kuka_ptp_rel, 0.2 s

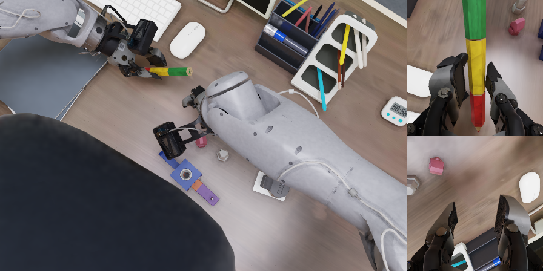R joints 10 -76 -22 -95 -62 -47 22, 355 72 161, 3 34 -94, 46 83 31, 48. L joints 12 -25 20 -87 48 -37 21, 391 206 139, 17 -82 -55, -98 -20 0, 20. Camera 194 -44 967, 15 9 -98, 54 -84 0

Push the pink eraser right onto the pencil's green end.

R: PTP_REL {A1 2.42, A2 -4.09, A3 -3.57, A4 0.48, A5 13.89, A6 3.20, A7 10.50}
R: GRIP(48.2)
L: GRIP(0.3)
